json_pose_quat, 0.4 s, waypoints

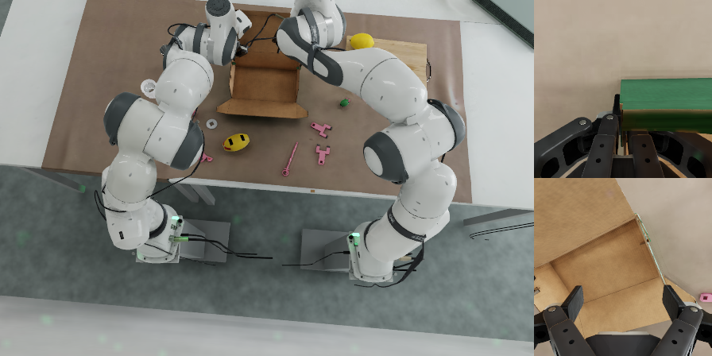R 569 -39 175, 4 14 -99, -42 -90 -14, 88. L 622 177 80, 20 0 -98, -1 -100 0, 6. Camera -141 -8 1182, 26 1 -97, 8 -100 1
{"right": {"position": [0.569, -0.039, 0.175], "rotation": [0.071, -0.974, 0.216, -0.002], "gripper": 0.088}, "left": {"position": [0.622, 0.177, 0.080], "rotation": [0.001, 0.995, -0.003, 0.102], "gripper": 0.006}}

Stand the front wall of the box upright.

{"right": {"position": [0.477, -0.004, 0.170], "rotation": [0.138, -0.880, 0.444, 0.100]}, "left": {"rotation": [0.001, 0.995, -0.002, 0.102], "gripper": 0.000}}
